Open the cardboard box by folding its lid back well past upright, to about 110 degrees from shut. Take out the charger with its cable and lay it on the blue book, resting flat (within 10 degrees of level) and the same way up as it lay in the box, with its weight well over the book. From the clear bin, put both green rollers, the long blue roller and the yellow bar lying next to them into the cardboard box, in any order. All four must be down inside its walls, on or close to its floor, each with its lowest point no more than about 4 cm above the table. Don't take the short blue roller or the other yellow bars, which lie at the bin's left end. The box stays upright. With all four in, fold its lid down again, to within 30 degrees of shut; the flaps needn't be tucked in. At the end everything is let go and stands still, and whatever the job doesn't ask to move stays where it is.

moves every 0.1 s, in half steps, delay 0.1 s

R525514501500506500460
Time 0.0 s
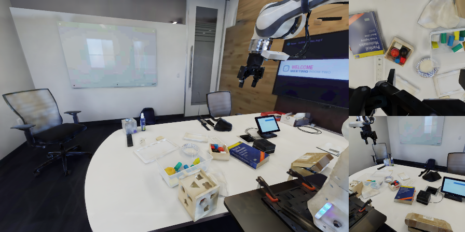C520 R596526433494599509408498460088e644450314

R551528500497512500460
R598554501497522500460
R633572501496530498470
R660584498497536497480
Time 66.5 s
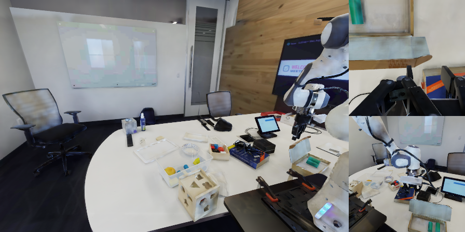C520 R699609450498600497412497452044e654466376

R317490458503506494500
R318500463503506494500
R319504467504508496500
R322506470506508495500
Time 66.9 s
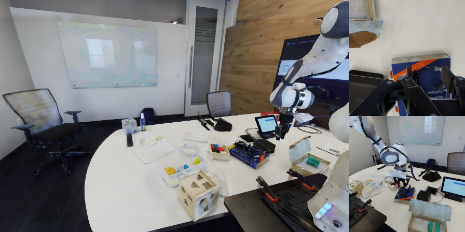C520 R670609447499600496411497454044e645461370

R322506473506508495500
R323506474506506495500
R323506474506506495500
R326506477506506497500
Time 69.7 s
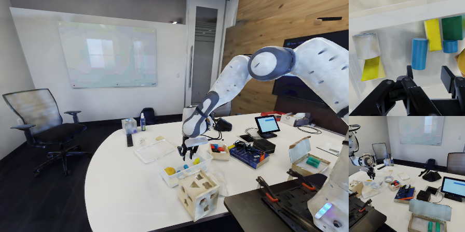C520 R525642437499600497406498465044e585495379

R500516508506502497500
R500510508507502499500
R501504507507502499500
R501502507507502499500
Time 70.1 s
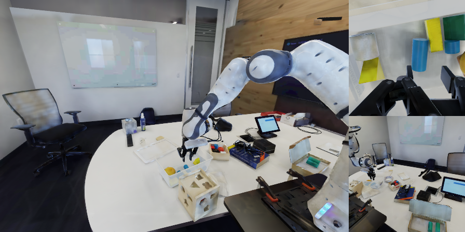C520 R525644437499600497406498465044e585497380

R503502506506500497500
R503502506506500497500
R503502506506500497500
R504502504506500497500
R504502504506500497500
R503502503
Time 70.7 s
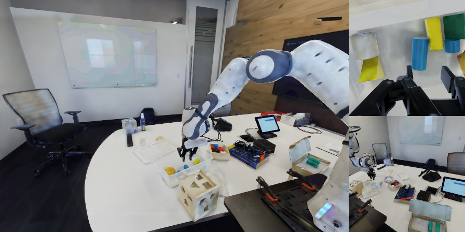C520 R525644437499600498406499465044e585497380

R503502503
R503502503
R501502501
hold
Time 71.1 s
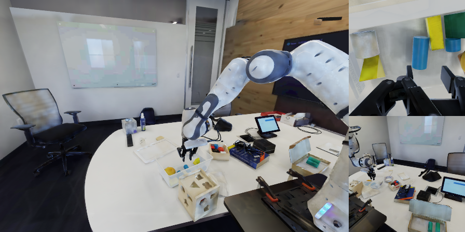C520 R525644438500600499406499465044e585497380

hold
hold
hold
hold
hold
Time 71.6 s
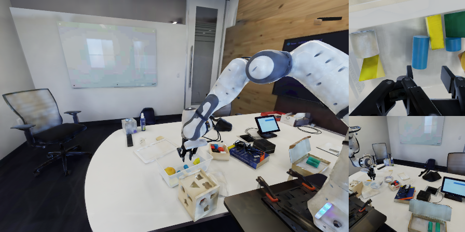C520 R525645438500600500406500466044e585498380

R504500499
R504500499
hold
hold
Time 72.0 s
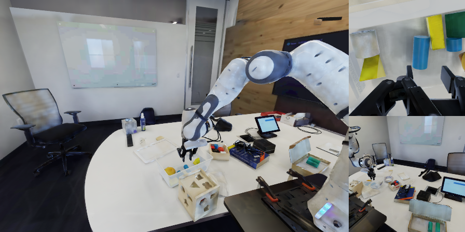C520 R525645438500600500406500465044e584498380

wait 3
R500526500500502500500
R501550499
R501566501500504500500
R500560503
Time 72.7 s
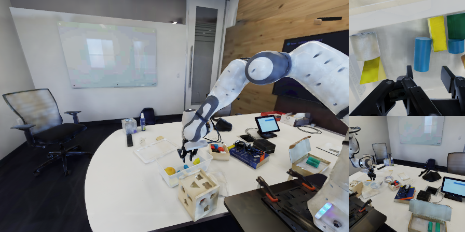C520 R526647437500600500406500466044e584499380

R494556508
R488548511
R487542512
R487540512
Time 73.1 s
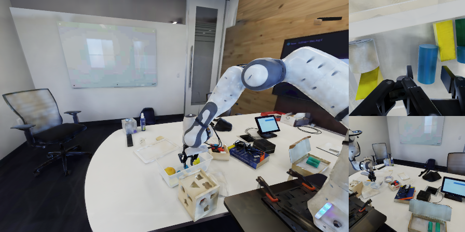C520 R527655436501600500406501467044e582504381

R488536511
R488532511
R488530511
R488528511
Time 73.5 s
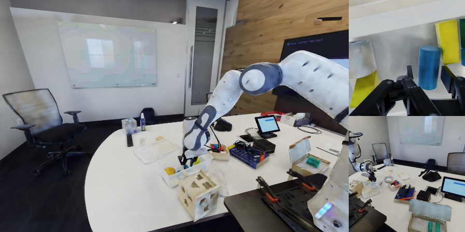C520 R527659437501600500406501467044e582507382

R490528509
R491524508
R493520507
R491516505
